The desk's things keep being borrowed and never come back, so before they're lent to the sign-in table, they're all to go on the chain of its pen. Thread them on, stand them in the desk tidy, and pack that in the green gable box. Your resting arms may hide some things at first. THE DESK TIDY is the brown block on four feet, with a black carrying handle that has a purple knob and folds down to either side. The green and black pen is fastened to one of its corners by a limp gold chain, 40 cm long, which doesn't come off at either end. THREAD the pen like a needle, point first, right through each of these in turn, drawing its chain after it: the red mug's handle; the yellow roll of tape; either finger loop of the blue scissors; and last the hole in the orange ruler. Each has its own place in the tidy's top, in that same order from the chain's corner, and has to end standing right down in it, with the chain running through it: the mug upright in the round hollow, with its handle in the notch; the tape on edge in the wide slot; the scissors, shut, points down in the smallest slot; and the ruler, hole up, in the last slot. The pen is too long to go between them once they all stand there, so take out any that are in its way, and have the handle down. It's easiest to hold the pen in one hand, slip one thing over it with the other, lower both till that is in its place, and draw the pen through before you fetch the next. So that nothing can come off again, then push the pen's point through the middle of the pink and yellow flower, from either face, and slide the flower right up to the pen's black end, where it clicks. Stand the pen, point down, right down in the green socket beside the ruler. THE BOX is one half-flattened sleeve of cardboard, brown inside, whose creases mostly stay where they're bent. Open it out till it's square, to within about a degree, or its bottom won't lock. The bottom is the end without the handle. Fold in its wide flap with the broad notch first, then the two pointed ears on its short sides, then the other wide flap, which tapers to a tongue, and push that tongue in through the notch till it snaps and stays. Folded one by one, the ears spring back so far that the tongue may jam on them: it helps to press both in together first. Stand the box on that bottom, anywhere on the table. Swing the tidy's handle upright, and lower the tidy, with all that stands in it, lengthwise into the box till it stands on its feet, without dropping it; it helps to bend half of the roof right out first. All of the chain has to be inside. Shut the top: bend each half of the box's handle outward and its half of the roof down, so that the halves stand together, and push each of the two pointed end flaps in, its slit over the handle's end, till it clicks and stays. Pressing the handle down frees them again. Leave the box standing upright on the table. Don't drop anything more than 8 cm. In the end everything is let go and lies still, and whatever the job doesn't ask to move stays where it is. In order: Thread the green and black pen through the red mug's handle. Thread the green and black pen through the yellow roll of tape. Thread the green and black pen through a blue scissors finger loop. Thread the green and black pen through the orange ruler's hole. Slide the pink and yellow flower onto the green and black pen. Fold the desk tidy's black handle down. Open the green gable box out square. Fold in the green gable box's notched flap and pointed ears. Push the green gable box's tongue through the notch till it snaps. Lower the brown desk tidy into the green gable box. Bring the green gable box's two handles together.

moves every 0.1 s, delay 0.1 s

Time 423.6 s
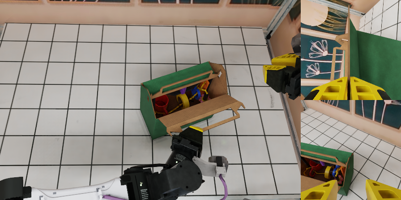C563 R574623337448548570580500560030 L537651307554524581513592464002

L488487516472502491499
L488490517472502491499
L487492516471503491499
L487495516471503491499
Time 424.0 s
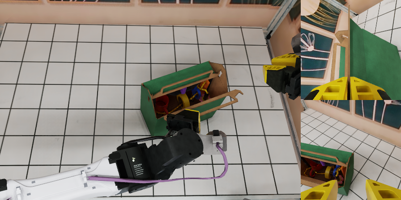C563 R574623337448548570580500560030 L534645315556538574522579443002

L487497515471503491499
L489499514472503491499
L490501516473503492499
L491503519474502492499
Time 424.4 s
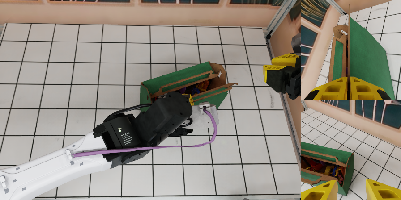C563 R574623337448548570580500560030 L531642321561549562527561425002

L491505520474502492499
L491509520474501491499
L492511518475501492499
L494509512481501494499
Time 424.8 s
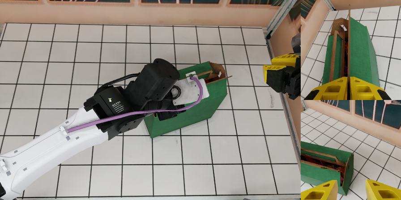C563 R574623337448548570580500560030 L528642329566558548531537413002

L496510509483501495499
L496510508485501495499
L496511509486500496499
L496511508488500497499
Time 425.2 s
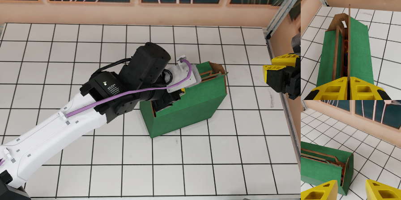C563 R574623337448548570580500560030 L526644334570561537533518407002

L497510506488500497499
L497510506489500497499
L497511506488500497499
L497511506488500497499
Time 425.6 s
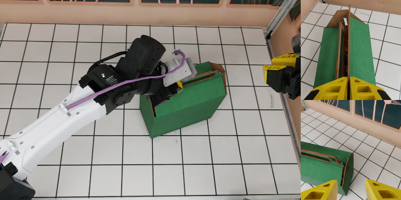C563 R574623337448548570580500560030 L525646336572562531533509406002

L498510505490500497499
L498508503493500498499
L499507501495500499499
L499506500495500499499
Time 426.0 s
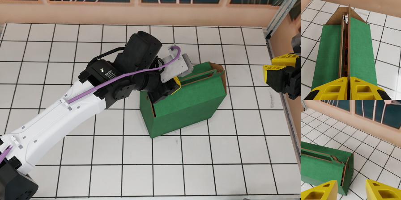C563 R574623337448548570580500560030 L524647338573562528533503406002

L499506500496500500499
L499505500496500500499
L500505500496500500499
L500504499497500500499
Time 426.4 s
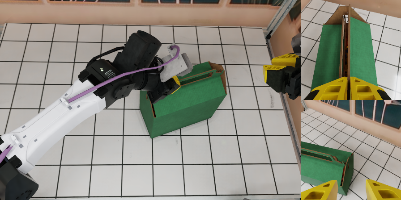C563 R574623337448548570580500560030 L524648338574562527534501406002

L500504499
L500503498
L500503498
L500503498
L500503498
L500503498
L500503498
L500503498
L500503498
L500503499
L500503499
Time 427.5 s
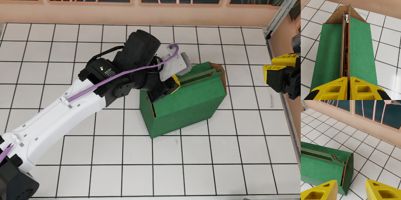C563 R574623337448548570580500560030 L524648338574562526534499406002

R500500500500500500470 L500503499499500501535
R500500500500500500470 L500503499499500501535
R500500500500500500488 L500500501501500500523
L502494503504501498500
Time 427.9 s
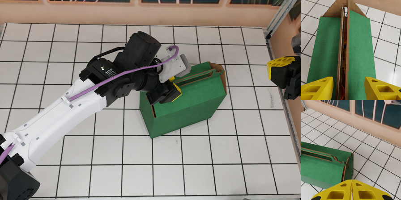C563 R574623337448548570580500560000 L523651337572565524535496406036

L503491504505501497500
L503491503504501497500
R497511510499504500500 L504494506504501499500
R493521521499509500500 L505499508503501501500
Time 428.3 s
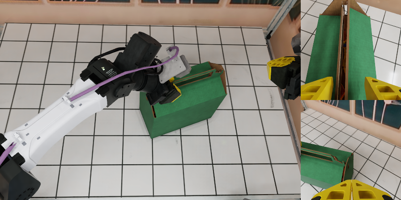C563 R574623337448548570580500560000 L523651337572566524535496406036

R493523522499510500500 L505501509
R495524525500511499500 L505503510502501503500
R500523527502513498500 L504504509501501504500
R500523525503512498500 L503502508502501504500
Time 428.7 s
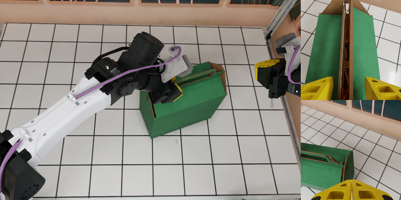C563 R571633342452551571584503555000 L525653339571566523534496406036

R499526525503512498500 L501506506501501505500
R500526527504513498500 L499511504501500506500
R500523525505512498500 L499510504501500506500
R501520522505510498500 L499510503501500506500
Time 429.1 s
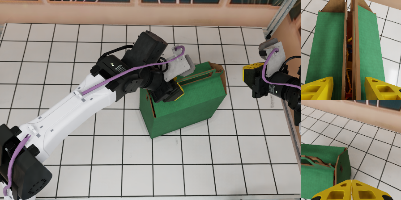C563 R568645348458554573588504547000 L526656340569569522534496406036

R503516520506509498500 L499508503501500506500
R503514518505508498500 L499507504501500505500
R501514516504507499500 L499506503502500505500
R501513514504506499500 L499506503502500504500
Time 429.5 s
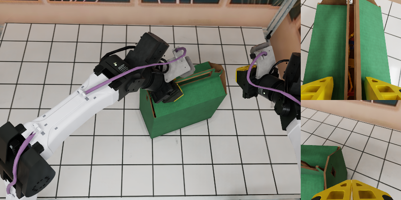C563 R568651351464553576591502542000 L526659341567571522535496406036

R502513513503505499500 L500506502502500504500
R502510511502504500500 L500505502502501504500
R502506510502503500500 L500508502501501505500
R501505508502503500500 L500511502501501506500
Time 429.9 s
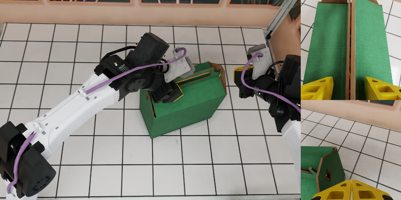C563 R568654353466553578592500539000 L526659341567571522535496406036

R501505506 L501512502501500506500
R500506506 L500513501500500506500
R500505505 L500512500500500506500
R500505505 L500510500501501506500
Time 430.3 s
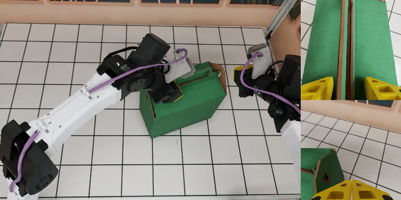C563 R568654354467551579592500538000 L526662342565573522535496406036

R501504503 L500508499501501505500
R501501502 L500507499501501505500
L500507499501501505500
L500507499501501505500
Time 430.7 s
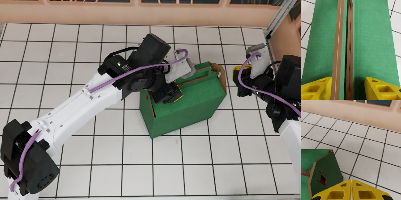C563 R568655355468551580593500537000 L526662342565573522535497406036

L500507499501501505500
L500507499500501504500
L499506498
L499505498
